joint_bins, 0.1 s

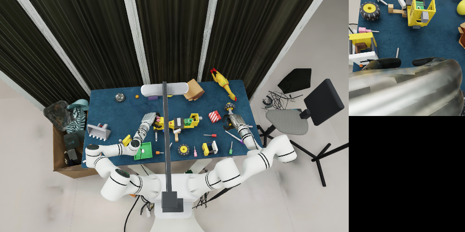R joints 21 -52 4 -102 -77 60 17, 373 -336 169, 16 69 -71, 99 -7 15, 20, tips -5 92 119, -20 111 146, -18 82 83, -33 77 73, -53 77 67. L joints -40 -97 -31 -98 26 48 46, 439 68 101, 2 -69 -72, 100 2 0, 45, tips -4 87 143, 13 127 161, 19 77 104, 39 77 99, 54 76 80. Camera -154 7 1356, 45 -3 -89, -6 -100 0

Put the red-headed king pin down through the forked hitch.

128 128 128 128 128 128 128 64 128 128 128 128 128 128 128 128 128 128 128 128 128 128 128 127 127 128 128 128 129 128 0 128 128 128 128 128 128 128 128 128 128 128 128 128 128 128
